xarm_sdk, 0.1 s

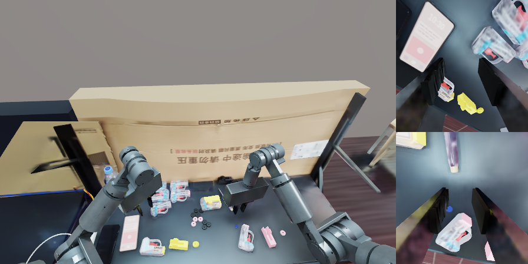R 499 -179 49, -3 8 -100, 31 -95 -9, 29. L 474 208 101, 0 0 -100, 74 -67 1, 40. Base. Camera 57 1 806, 80 0 -61, 0 -100 1
right.set_servo_cartesian([499.3, -178.5, 49.2, -175.1, 0.2, 18.2])
right.set_gripper_position(253)
left.set_servo_cartesian([473.6, 207.6, 101.2, 179.7, -0.1, 47.7])
left.set_gripper_position(354)
base.move(0.0, 0.0, 0.0)

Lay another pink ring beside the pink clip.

right.set_servo_cartesian([502.0, -126.2, 43.0, -175.5, -0.3, 30.2])
right.set_gripper_position(254)
left.set_servo_cartesian([473.7, 207.6, 101.4, 179.7, -0.1, 47.8])
left.set_gripper_position(346)
